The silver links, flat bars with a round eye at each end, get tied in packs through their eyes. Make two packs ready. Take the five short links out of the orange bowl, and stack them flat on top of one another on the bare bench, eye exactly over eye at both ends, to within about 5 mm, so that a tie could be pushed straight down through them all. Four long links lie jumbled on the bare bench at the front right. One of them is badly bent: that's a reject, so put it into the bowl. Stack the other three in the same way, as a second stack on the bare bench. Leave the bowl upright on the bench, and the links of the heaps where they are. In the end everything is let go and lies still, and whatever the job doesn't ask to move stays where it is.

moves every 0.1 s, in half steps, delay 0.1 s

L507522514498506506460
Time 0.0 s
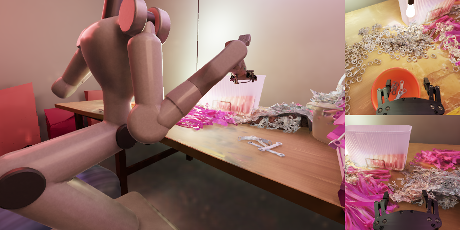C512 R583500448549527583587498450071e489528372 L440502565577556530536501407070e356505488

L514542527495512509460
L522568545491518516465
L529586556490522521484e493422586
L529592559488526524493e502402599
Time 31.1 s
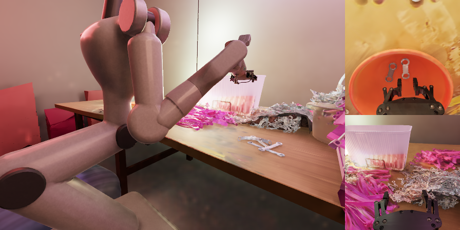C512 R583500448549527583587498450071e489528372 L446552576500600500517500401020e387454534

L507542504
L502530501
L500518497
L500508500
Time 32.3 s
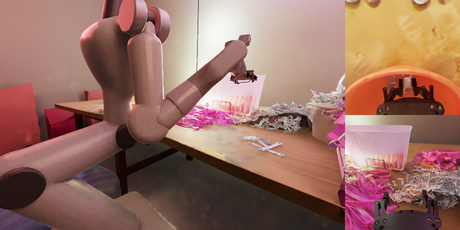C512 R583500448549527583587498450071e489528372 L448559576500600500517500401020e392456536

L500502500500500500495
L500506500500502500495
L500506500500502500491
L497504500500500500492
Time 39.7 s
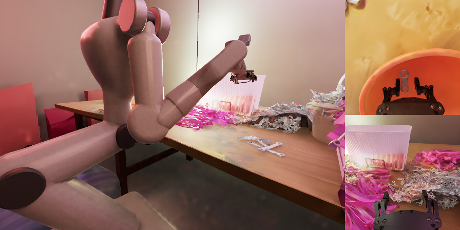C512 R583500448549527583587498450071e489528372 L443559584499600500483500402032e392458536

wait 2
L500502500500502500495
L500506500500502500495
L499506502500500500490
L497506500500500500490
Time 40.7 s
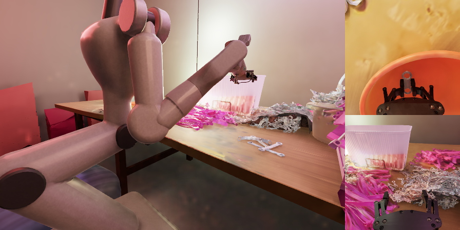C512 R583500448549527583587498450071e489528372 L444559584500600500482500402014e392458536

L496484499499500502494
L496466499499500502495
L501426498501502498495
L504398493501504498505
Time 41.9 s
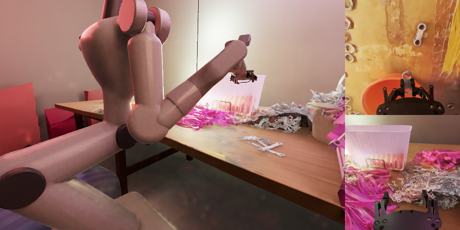C512 R583500448549527583587498450071e489528372 L451538551500600501423501436013e379449531

L512546437499534502500
L502550470499514502500
L498530490
L497510495
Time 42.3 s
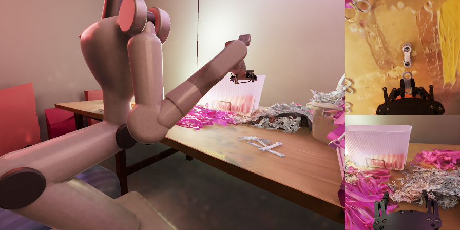C512 R583500448549527583587498450071e489528372 L454547541500600500411500454013e382450532

hold
hold
L507504485
L515510470
L519516459
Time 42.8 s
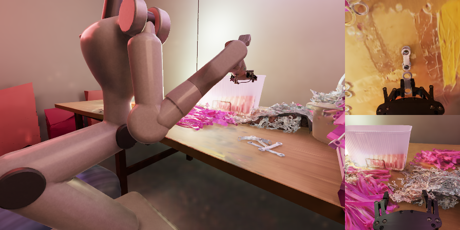C512 R583500448549527583587498450071e489528372 L455548538500600500411500454013e384450533

L521520457
L513526469
L506528484
L501522493
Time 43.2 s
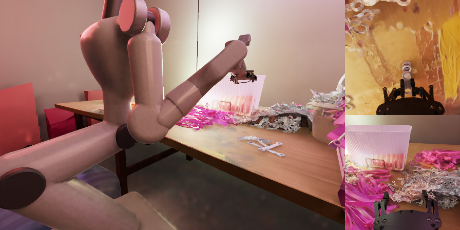C512 R583500448549527583587498450071e489528372 L458552532500600500411501455013e388451534

L498516499
L499510502
L499506502
hold
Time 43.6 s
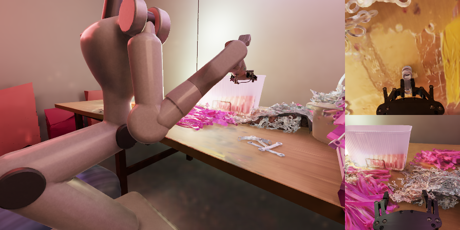C512 R583500448549527583587498450071e489528372 L459555531500600500411500455013e389452535

hold
hold
hold
R505502507487490500460 L500500500500500500514
R511506512473482498460 L500500500500500500509
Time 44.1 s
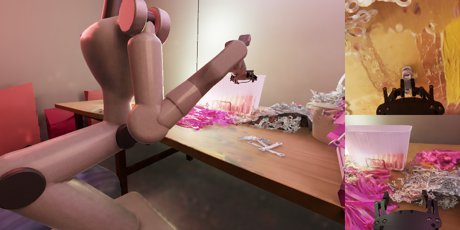C512 R583501449547528584587497452064e492527371 L458556531500600500411500454014e389452535

R521506513457472495468 L500498500
R524510515447464494487
R532510506443462493500 L500484500
R531514500443460493500 L500470500
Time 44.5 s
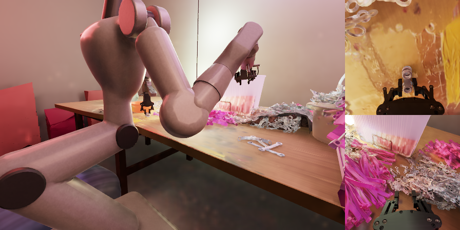C512 R586503451529554579596484476027e516514359 L458555531500600500411500454022e388452535

R534518487443460493500e618338454 L497442513
R535520477443462493500e596342477 L491422523
R542530441445462490500 L490438536
R539532423452460491500 L489464541
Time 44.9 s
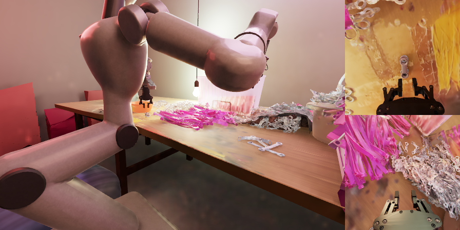C512 R592510446508584553595478521026e540482351 L456543535499600500411499455022e384449533

R539540405458462493500 L491486526
R539544386460462495500e510382482 L497496510
R542548373458462493500e503392490
R543552363456458494500e503400500
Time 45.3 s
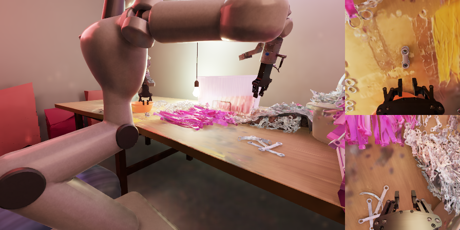C512 R597519431500595532586483548026e544462349 L455541538500600500411500454022e381448532

R546556350453456494500e503406508
R549558337450452494500e502420513 Le506488500
R544544359457460495500e502442513 Le506488500
R535528391468472494500e501462508
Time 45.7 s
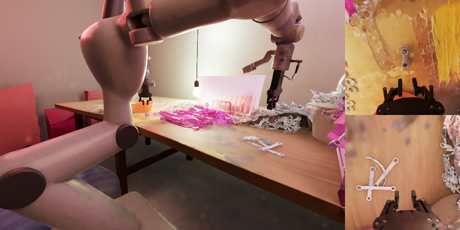C512 R602528412497599510572495570026e545452350 L455541538500600500411500454022e381448532

R516506456487490497500
R505498497
hold
hold
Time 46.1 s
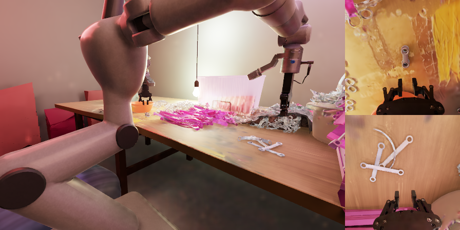C512 R605530402499600500566501575026e545448351 L455541538500600500411500454022e381447532

hold
hold
hold
R486518504500498500500
R472538508500496500500
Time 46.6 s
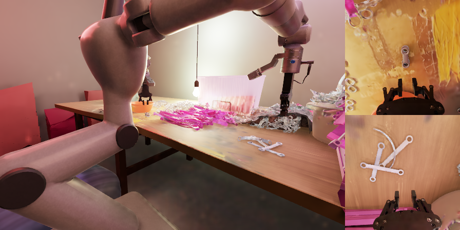C512 R604531403499600500565500576026e545448351 L455541538500600500411500454022e381447532

R454564508500492500500
R443578512500490500500
R451564508499492502500
R466544503499494502500
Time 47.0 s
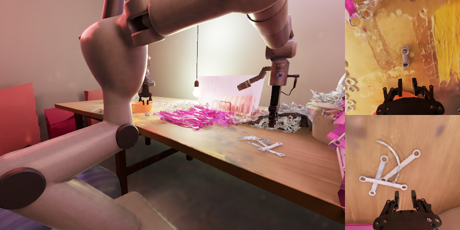C512 R595544406499600500560500580026e544450349 L455541538500600500411500454022e381447532

R484522500
R493508496
hold
hold
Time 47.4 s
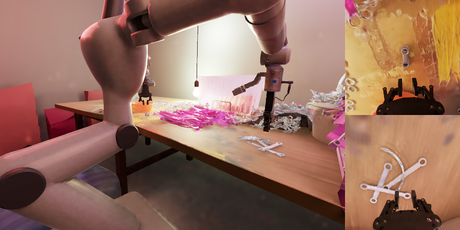C512 R593546406499600500559500581026e544451349 L455541538500600500411500454022e381447532

hold
R488508505500486500506
R474512515500472500506
R463516519499464502500
R461518522500460500500
R459522523500458500500
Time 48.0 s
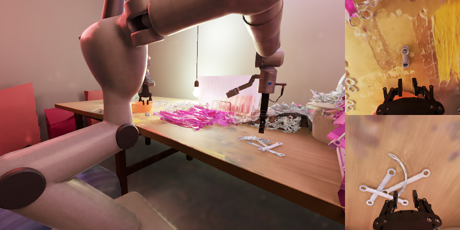C512 R587549410500600500538500593032e544451349 L455541538500600500411500454022e381447532

R458524522499460502500
R469528515499472502500
R481534510500484500500
R489528504500492500500
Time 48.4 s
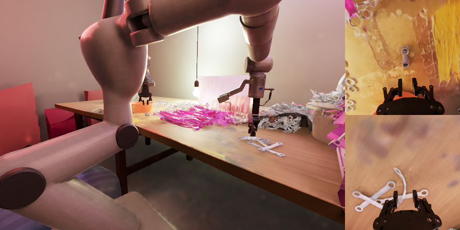C512 R582555413500600500518500598032e545452351 L455541538500600500411500454022e381447532

R493518499
R497510500
R500508500
R500504500
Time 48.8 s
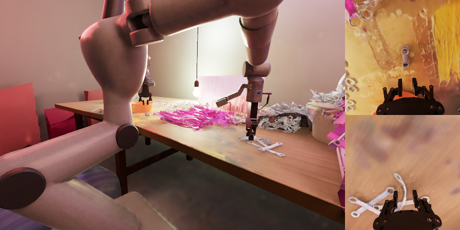C512 R581557413500600500516500599032e545452351 L455541538500600500411500454022e381447532

Re500510497
hold
hold
R498504499
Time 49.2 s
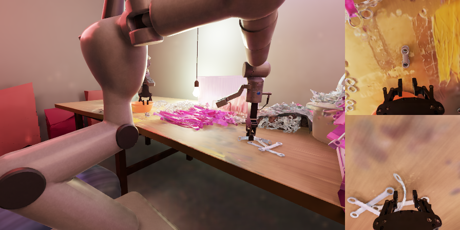C512 R581558413499600499516501599032e545453351 L455541538500600500411500454022e381447532

R502504501
R502504501
R500506500
R499506502
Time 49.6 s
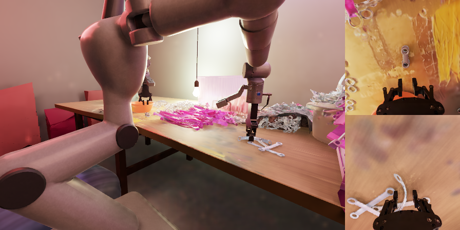C512 R581558413500600500516500599032e546453352 L455541538500600500411500454022e381447532

R500508500
R500508500
R500506500
R500504500
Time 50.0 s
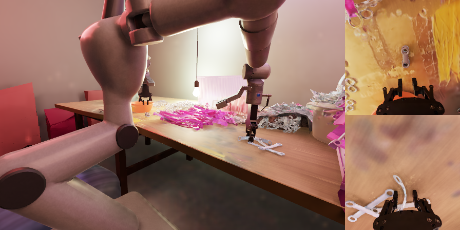C512 R581559413499600500516500599032e546453352 L455541538500600500411500454022e381447532

R500500500
hold
R500498500
R500496500
hold
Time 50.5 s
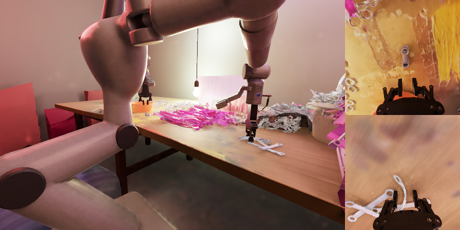C512 R581559413499600500516501599032e546453352 L455541538500600500411500454022e381447532

hold
hold
R500500500500500500494 L500500500500500500522
R498502499500500500494 L500500500500500500522
